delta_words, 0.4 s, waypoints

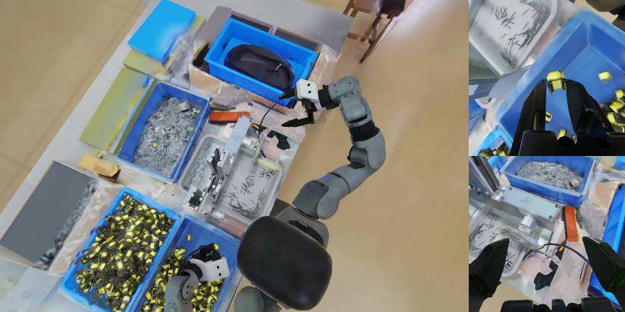R 146 590 302, -81 59 -3, -2 3 100, 82. L -64 728 -97, 39 83 40, 23 33 -92, 20. Camera 853, 0 96 27, 100 0 0

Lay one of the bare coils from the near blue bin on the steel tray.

L right 88 down 25 away 133 tipaway 10 ccw 12 tipright 24 close 7
